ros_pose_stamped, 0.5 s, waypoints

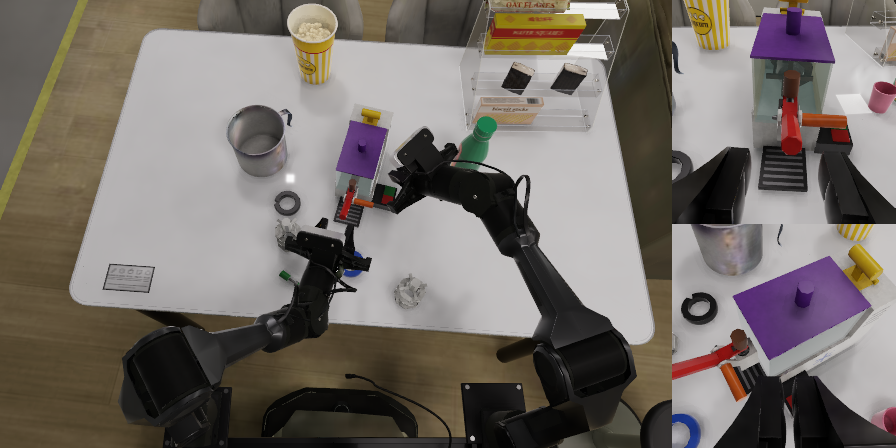R 430 -63 229, 51 50 -70, 75 -66 7, 4. L 344 49 150, 92 -20 -35, -22 -98 0, 35. Camera 13 40 978, 38 1 -92, 6 -100 1
right_pose: {position: {x: 0.4297, y: -0.0631, z: 0.2289}, orientation: {x: -0.834, y: -0.391, z: -0.366, w: 0.130}}
right_gripper: {position: 0.0037}
left_pose: {position: {x: 0.3437, y: 0.0494, z: 0.1496}, orientation: {x: 0.816, y: -0.089, z: 0.568, w: 0.063}}
left_gripper: {position: 0.0351}

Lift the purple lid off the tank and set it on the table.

right_pose: {position: {x: 0.4991, y: -0.0105, z: 0.2168}, orientation: {x: -0.866, y: -0.255, z: -0.410, w: 0.127}}
right_gripper: {position: 0.0401}
left_pose: {position: {x: 0.3437, y: 0.0493, z: 0.1497}, orientation: {x: 0.815, y: -0.088, z: 0.569, w: 0.063}}
left_gripper: {position: 0.0342}
